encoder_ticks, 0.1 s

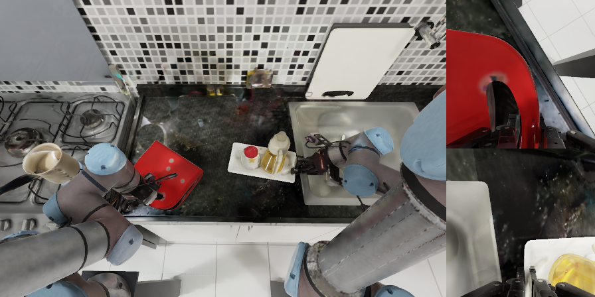R joints 62 -73 140 -146 -62 -21, 415 -259 160, 9 50 -86, 15 85 50, 8. L joints 53 -92 153 -150 -91 -93, 299 271 182, 0 0 -100, -84 54 0, 27. Camera 74 -4 948, 48 1 -87, 1 -100 -1
2752,1221,3641,384,1347,1813,8,2655,1001,3785,338,1018,989,27

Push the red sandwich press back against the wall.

2752,1221,3641,384,1347,1813,0,2653,1004,3762,359,1018,976,0
